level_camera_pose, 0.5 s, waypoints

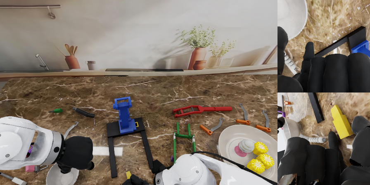R -22 608 149, -14 91 40, 94 -1 35, 37, tips -3 -124 203, 11 -169 194, -25 -133 94, -8 -135 88, 8 -125 80. L -202 544 190, -29 94 -18, 80 34 49, 38, tips -16 124 202, -3 169 194, -23 131 94, -13 128 84, 4 124 76. Camera 625, 0 73 69, 100 0 0
R494652287486591540594499535037t500500500i500500500m500500500r500500500l500500500 L449636298471594482580534549038t500500500i500500500m500500500r500500500l500500500

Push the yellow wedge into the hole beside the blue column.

R495653286485590540594500535021t508491496i505510494 L449636298471594482580534549041
